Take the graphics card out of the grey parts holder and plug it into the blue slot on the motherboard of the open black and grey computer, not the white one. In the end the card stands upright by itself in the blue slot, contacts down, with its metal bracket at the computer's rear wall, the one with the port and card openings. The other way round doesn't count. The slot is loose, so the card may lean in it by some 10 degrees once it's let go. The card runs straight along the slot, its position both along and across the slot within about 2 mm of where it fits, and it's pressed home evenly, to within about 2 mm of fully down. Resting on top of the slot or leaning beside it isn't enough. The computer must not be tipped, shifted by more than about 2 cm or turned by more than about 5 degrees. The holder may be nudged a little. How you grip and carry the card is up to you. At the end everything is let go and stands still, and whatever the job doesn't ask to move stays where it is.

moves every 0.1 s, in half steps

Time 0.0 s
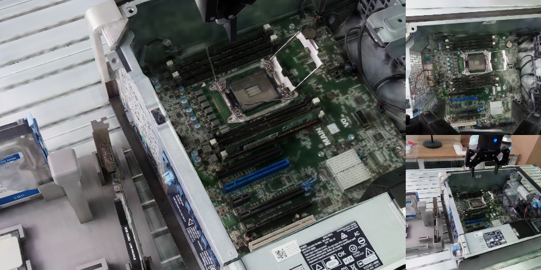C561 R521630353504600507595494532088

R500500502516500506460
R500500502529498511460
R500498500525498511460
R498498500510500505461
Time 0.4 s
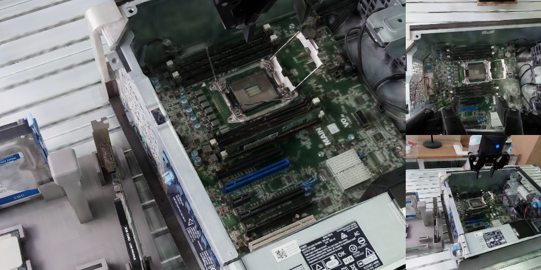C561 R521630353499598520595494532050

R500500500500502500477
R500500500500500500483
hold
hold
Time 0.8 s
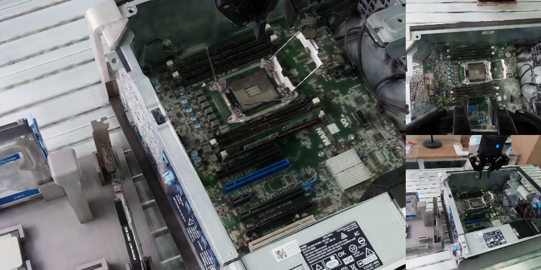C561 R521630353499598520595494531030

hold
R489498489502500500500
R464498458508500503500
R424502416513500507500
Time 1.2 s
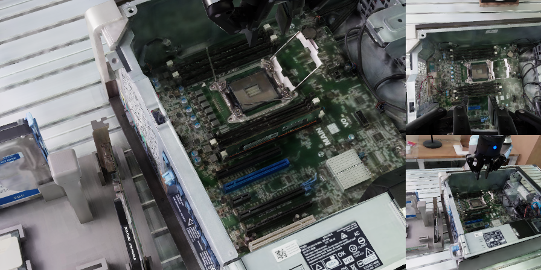C561 R517630349498597523595494531030

R389512382519500510500
R365528368523500510500
R357542369525500509500
R361554383525500509500
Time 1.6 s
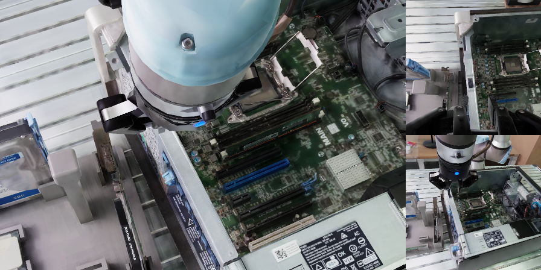C561 R494635326492593536595496531030

R383552410521498506500
R421540444514498503500
R464518476
R491506493
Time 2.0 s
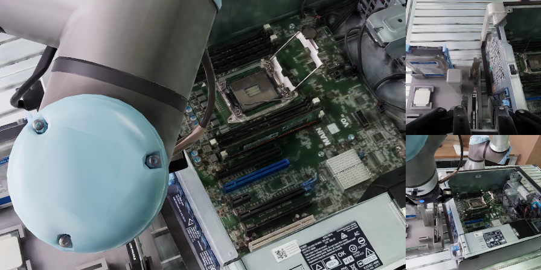C561 R481641317490589544595495531030

hold
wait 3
R498530496
R499596492
R503656494
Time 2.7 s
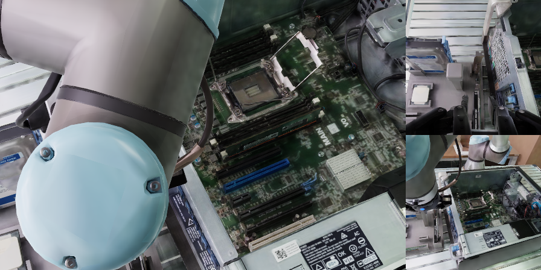C561 R481651315490590543595496531030

R504648500
R504580504
R502522502
hold
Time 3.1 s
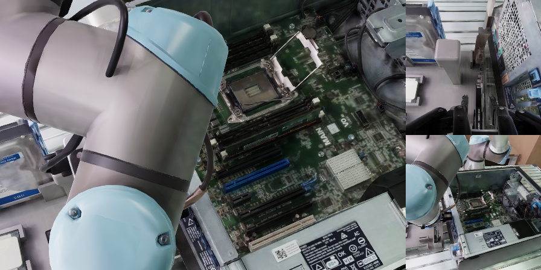C561 R481665316490589544595495531030

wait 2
R502508502
R502516502
R504520502
R502520500
R502518500
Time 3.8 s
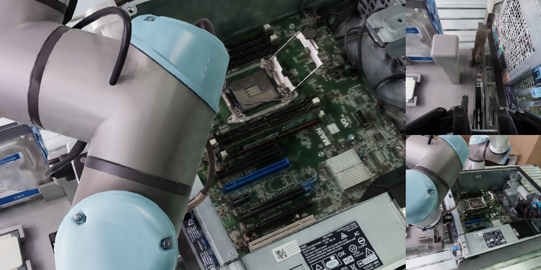C561 R481668316490590543595495531030

R502518502
R502512502
R502512502
R500512500
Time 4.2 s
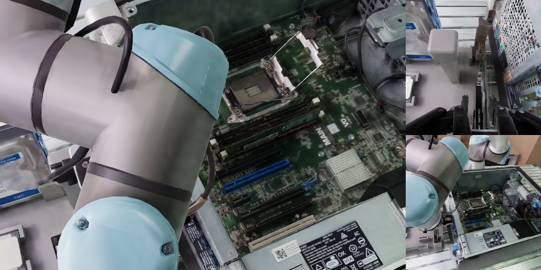C561 R481670316490589544595495531030

R500512502
R500512502
R502510502
R500510500
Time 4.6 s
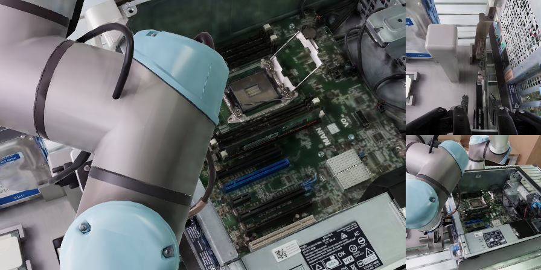C561 R481672316490590543595495531030

R500508502
R500508502
R502508502
R500508502
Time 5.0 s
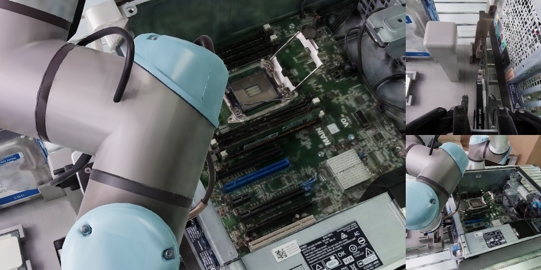C561 R481673316490590543595496531030

R500508502
R500508502
R500506500
R500506502500500500494
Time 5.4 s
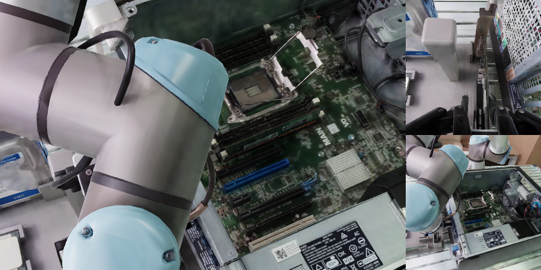C561 R481674316490589544595495531030

R502506502500500500494
R502508502500500500495
R502506500
R502508502
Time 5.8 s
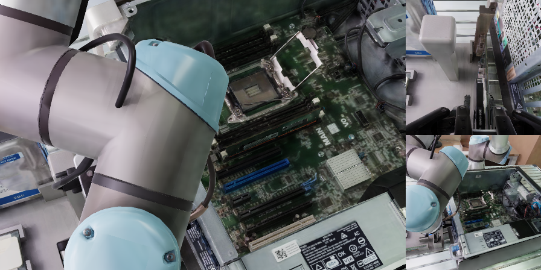C561 R481675316490590543595496531024

R502506502
R502504502500500500476
R500502500500500500476
R500502500500500500477
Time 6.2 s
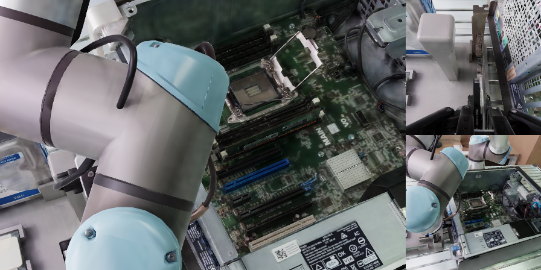C561 R481675316490590543595496531015

R500502500500500500485
R500500500500500500485
R500500500500500500485
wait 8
R500492500
R502482500
R500466500
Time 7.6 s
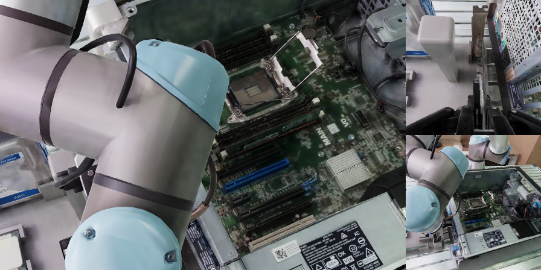C561 R482675317490589544595495531016

R500450496
R498432496
R498418496
R498400496
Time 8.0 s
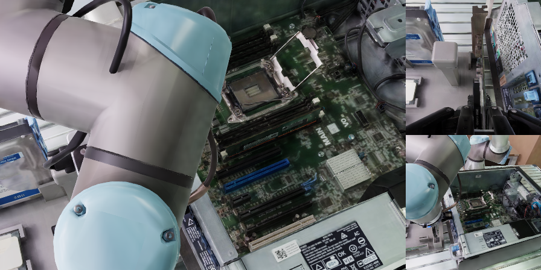C561 R482663316490589544595495531016

R498390496
R496382496
R496382498
R496382498
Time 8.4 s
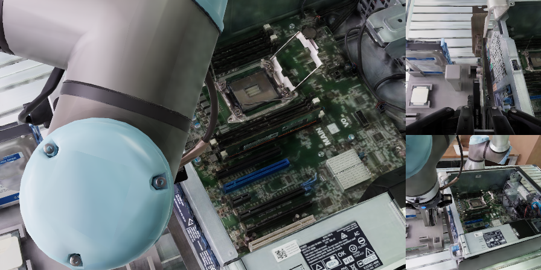C561 R481645316490589544595495531016

R496382498
R498422498
R498464498
hold
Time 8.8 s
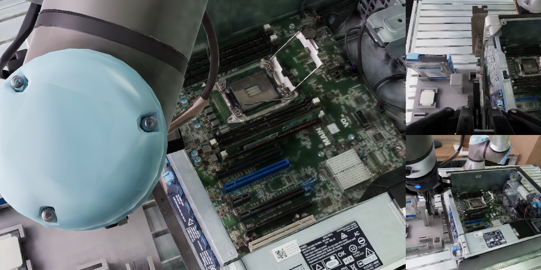C561 R481631316490589544595495531016

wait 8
R504500500500496498490
R514500501498488498490
R530500503494474497490
R546502505492462497490
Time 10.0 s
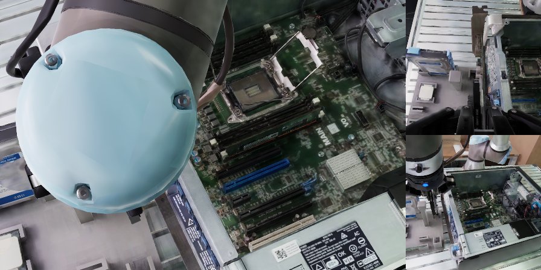C561 R483630316488590541593495537016

R559502508492448495490
R569504513492440495490
R579502518490430497490
R584504525490424497490
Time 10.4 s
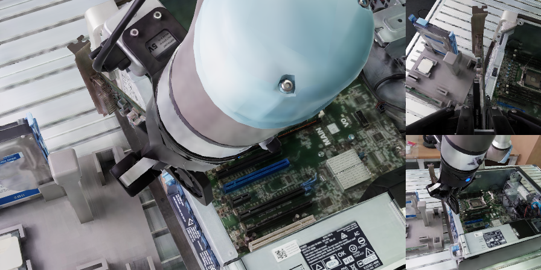C561 R495631318478593530573496568016

R587504531492420499490
R589504537494418501490
R586504543494418503490
R583504549493418505490
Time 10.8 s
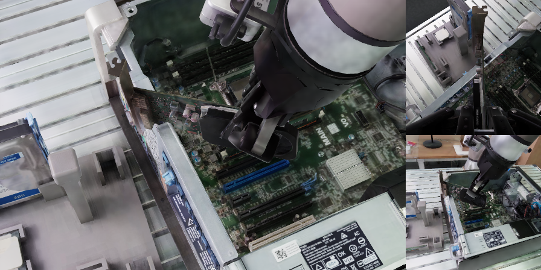C561 R511631324467594511530500595016

R577506552495422508490
R569506551497428510490
R559506550497434512490
R550504545497444512490
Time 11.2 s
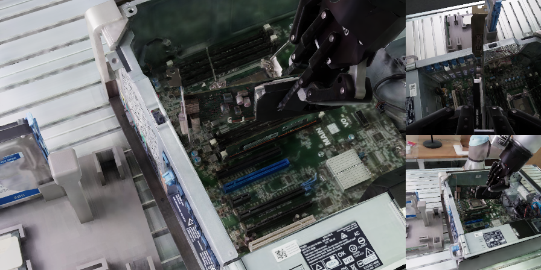C561 R525632334461591489479503598016

R540504540497454510490
R529504531499466508490
R518504520500478504490
R507502509500490502490
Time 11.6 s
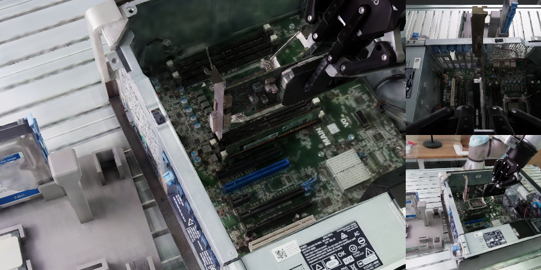C561 R530633339461590480460503592016

hold
hold
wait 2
R500518496
R497560488
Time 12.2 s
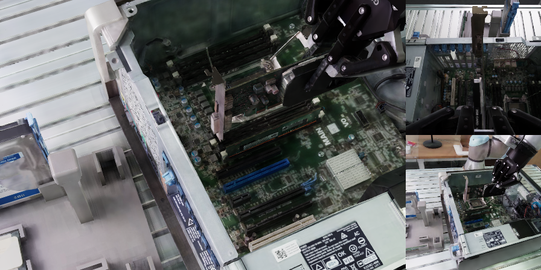C561 R530635338461590479460503591016

R492614481
R486650482
R482658494
R483638504
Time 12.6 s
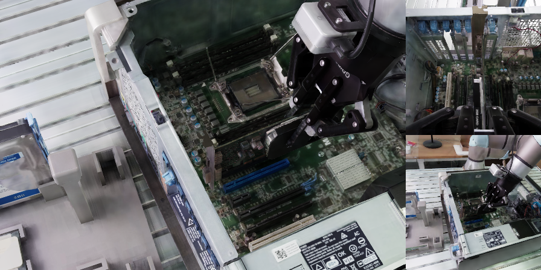C561 R527659336461590479459503591016

R489594511
R495544506
R498512502
hold
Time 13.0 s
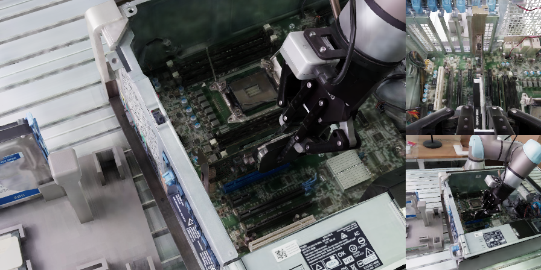C561 R526668337461590480459503591016

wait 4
R498502498
R496502498
R494502497
R494502497
R496504498
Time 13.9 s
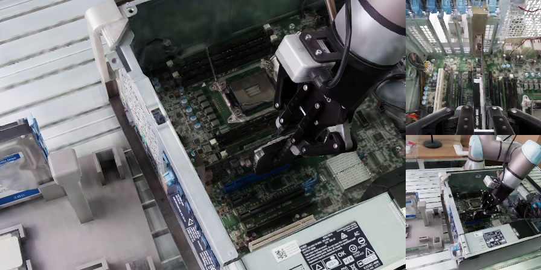C561 R525668336461590480460503591016

R496504500
R496504500
R494502499
R496502498
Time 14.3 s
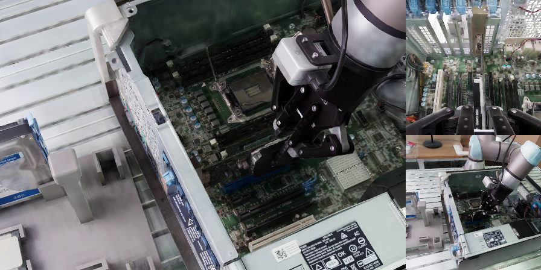C561 R525669336461590480460503591016

R496504500
R496504500
R494504499
R496502500
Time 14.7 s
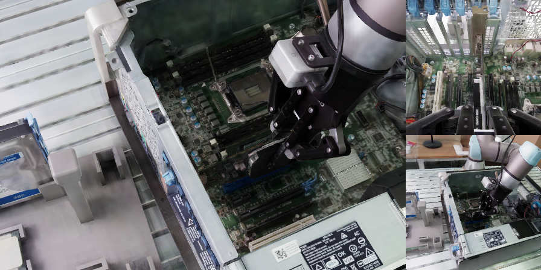C561 R524669336461590480460503591016

R498504500
R498504500
R496504498
R496504500
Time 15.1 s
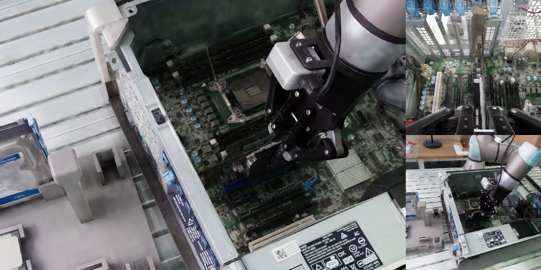C561 R523670336461590480460503591016

hold
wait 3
R500502502
R500504502
hold
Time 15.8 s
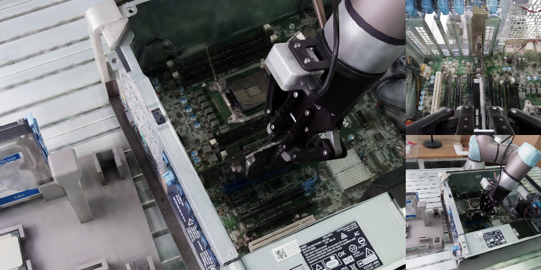C561 R523671336461590480460503591016

R500504500
hold
R500504500
hold
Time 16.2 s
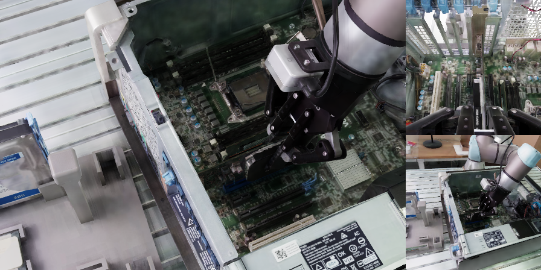C561 R523671336461590480460503591016

hold
R500502500
hold
R500504500
R500504500
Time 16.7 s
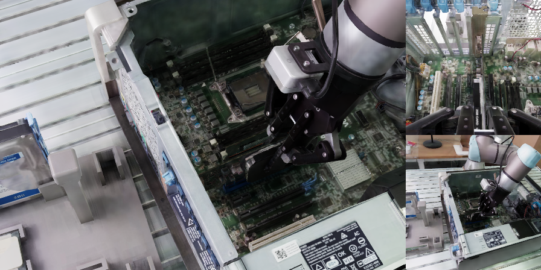C561 R523672336461590480459503591016

R500504500
R500504500
R500504500
R500504500
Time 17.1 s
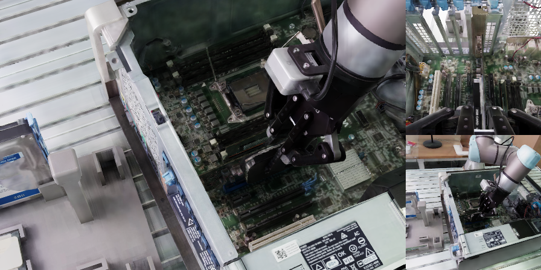C561 R523672336461590480459503591016

R500504500
hold
R500504500
hold
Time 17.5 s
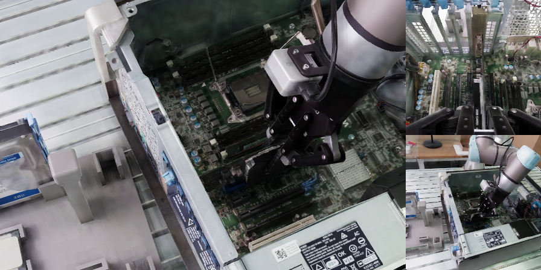C561 R523673336461590480459503591016

hold
hold
hold
R500502502500502500525
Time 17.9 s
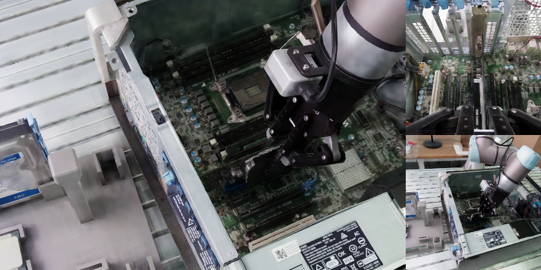C561 R523673335461590480460503591016

R500502502500502500525
R500502502500502500525
R500500500500500500515
hold
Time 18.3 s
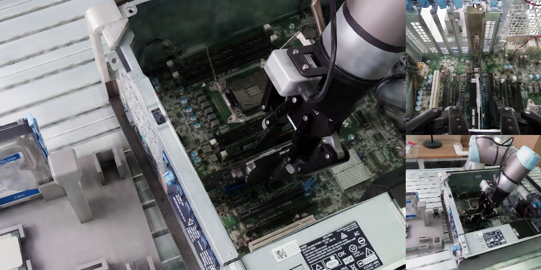C561 R523673336461590480460503592040

hold
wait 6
R500482500
R500466500
R500440498
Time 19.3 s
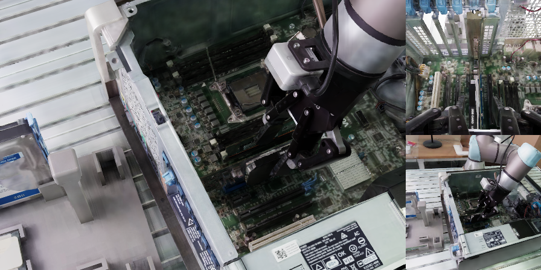C561 R523670336460590480460503592040

R500430498
R500406498
R500392498
R500378496
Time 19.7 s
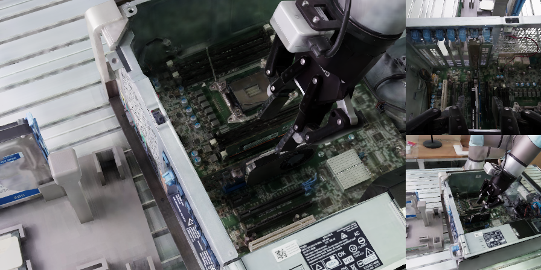C561 R523653336460590480460503592040

R500378496
R500420498
R502464498
hold
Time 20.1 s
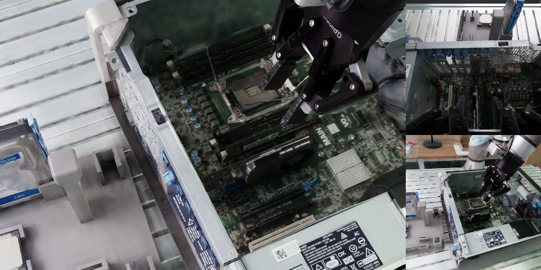C561 R523641336461590480460503592040

hold
hold
hold
hold
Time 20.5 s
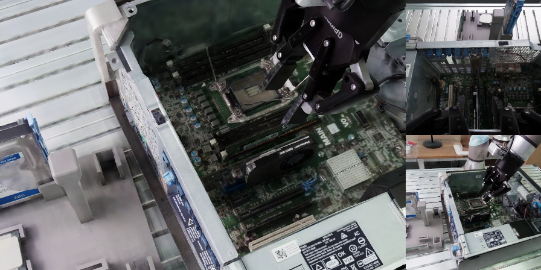C561 R523641336461590480460503592040

hold
hold
hold
hold
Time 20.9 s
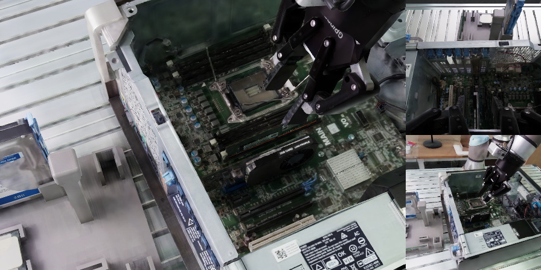C561 R523640336461590480460503592040

hold
hold
hold
hold
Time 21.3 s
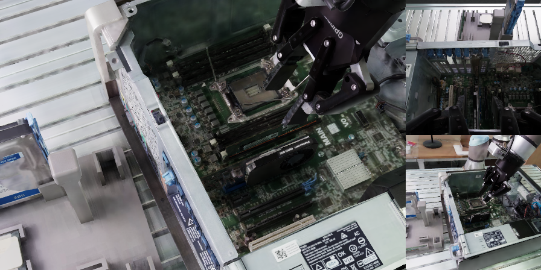C561 R523640336461590480460503592040

done
